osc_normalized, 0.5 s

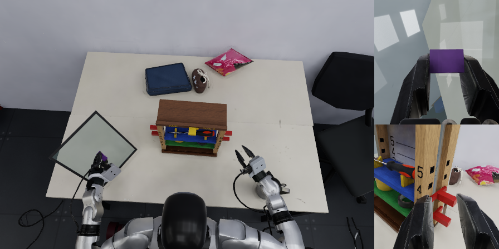R 289 -199 209, 84 53 -4, 53 -83 16, 26. L 264 330 162, 96 7 -27, -21 -42 -88, 26. Camera -18 10 1096, 42 -1 -91, 3 -100 2

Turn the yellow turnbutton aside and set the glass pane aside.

[-0.009, -0.035, -0.020, 0.110, 0.192, -0.003, 0.38, -0.041, 0.132, -0.072, -0.469, 0.179, 0.240, 1.00]
